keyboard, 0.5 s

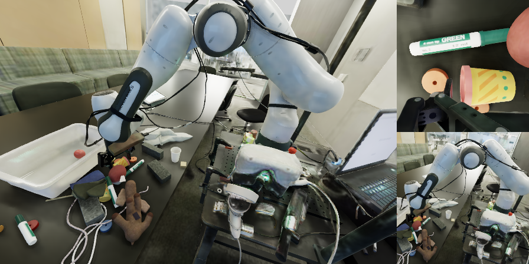R -295 535 497, 1 100 0, -57 1 -82, 84. Camera 563, 8 52 85, 99 -15 0

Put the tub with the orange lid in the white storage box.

> d1 f2
